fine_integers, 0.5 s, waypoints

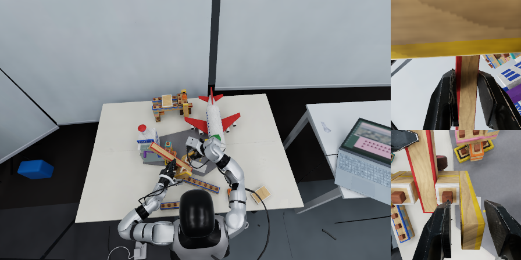R 357 1 197, 15 55 -82, 92 -39 -10, 36. L 332 103 195, 92 -39 -9, 18 58 -79, 22. Camera -83 6 1153, 52 -3 -85, -9 -100 -2
35675,75,19733,-22471,-14361,-6172,3554,33218,10283,19472,-4493,16986,-9927,2203

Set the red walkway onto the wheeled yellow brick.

35009,-2840,23915,-22198,-14649,-7955,3620,33271,10412,19486,-4547,16960,-9871,724
